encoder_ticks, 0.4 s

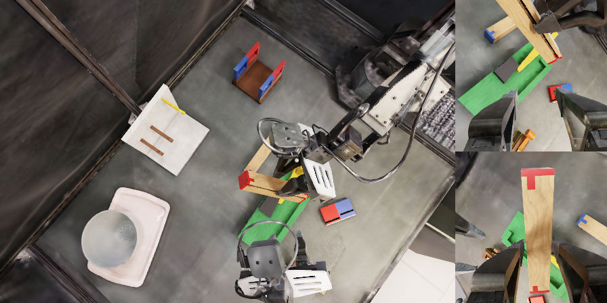R joints -1 -14 37 -17 25 65, 43 -62 177, 16 66 -74, 63 -64 -44, 28. L joints -15 -1 24 47 38 -107, -31 12 175, 27 -66 -70, -58 -69 43, 43. Camera 97 35 766, 12 -14 -98, -77 -64 0
2033,1889,2464,1849,2335,2791,28,1872,2034,2327,2583,2482,835,43

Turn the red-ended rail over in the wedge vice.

2034,1940,2410,1970,2399,2587,0,1813,2010,2392,2555,2475,926,44
